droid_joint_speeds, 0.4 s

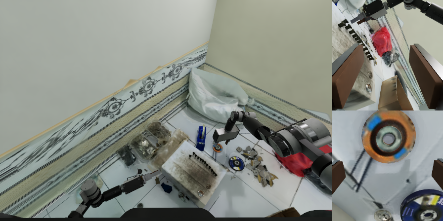R joints 157 -92 -121 12 33 58 -18, 679 -367 80, -2 -1 -100, 23 -97 0, 74. L joints -71 -99 108 -87 -91 47 49, 429 51 242, 43 -90 -1, -38 -19 90, 38. Torso joints 168. Base. Camera 134 -1 1038, 67 1 -75, 0 -100 -1

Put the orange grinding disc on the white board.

[0.10, -0.04, -0.18, 0.00, 0.12, 0.22, 0.03, 0.00, 0.08, 0.06, 0.15, -0.36, 0.24, -0.13, -0.38, 0.48, -0.100, 0.000, 0.000, 0.000]
